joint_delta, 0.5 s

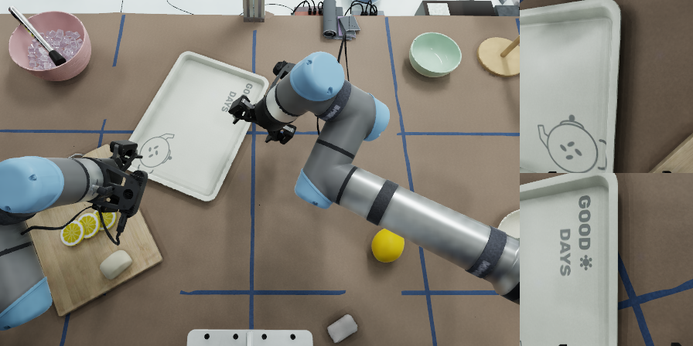R joints 37 -41 65 -49 113 95, 571 -1 67, 15 38 -91, -34 -85 -41, 88. L joints -30 -102 -107 -118 -92 39, 449 264 80, 37 -13 -92, -87 31 -39, 88. Camera 194 -16 794, 34 -1 -94, 0 -100 1

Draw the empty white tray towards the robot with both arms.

L516494498493516509500
